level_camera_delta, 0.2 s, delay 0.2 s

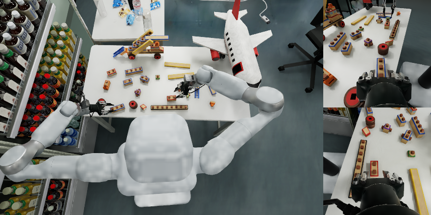R 83 1149 480, -50 86 -5, -11 -1 99, 48. L -330 1170 393, 66 71 24, 33 1 -94, 41. Camera 1216, -1 95 32, 100 1 0

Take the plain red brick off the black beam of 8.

R500503496500500500501 L500500500500500500499
